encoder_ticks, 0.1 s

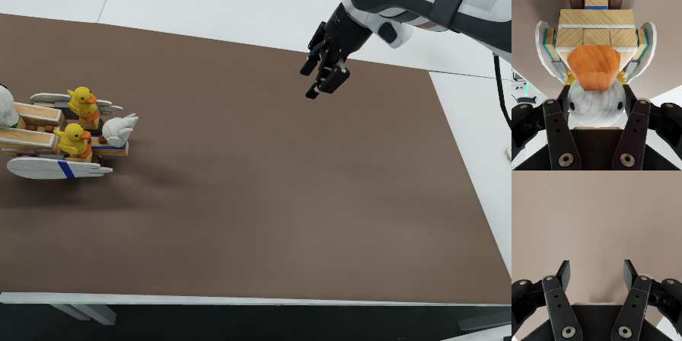R joints 13 -3 4 -111 16 111 97, 518 -184 251, -2 25 -97, -100 -7 0, 64. L joints 10 -12 7 -135 -44 103 -55, 442 398 188, 7 -73 -68, 100 8 1, 63. Camera 8 11 714, 52 -15 -84, -2 -99 16
2192,2009,2090,780,2230,3313,3157,64,2160,1914,2131,509,1545,3221,1418,63

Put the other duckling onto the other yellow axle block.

2192,2009,2090,780,2230,3313,3157,64,2181,1951,2157,557,1590,3184,1445,22
